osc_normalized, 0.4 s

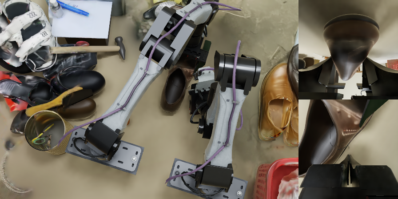R 272 -42 24, 57 50 -65, 53 -83 -18, 0. L 357 15 49, -34 1 -94, -2 -100 0, 81. Camera -82 -9 1239, 24 8 -97, 31 -95 0

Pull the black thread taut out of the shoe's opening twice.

[-0.109, -0.104, 0.173, -0.006, 0.025, -0.006, 1.00, 0.000, -0.001, -0.036, 0.000, 0.000, 0.000, 0.07]
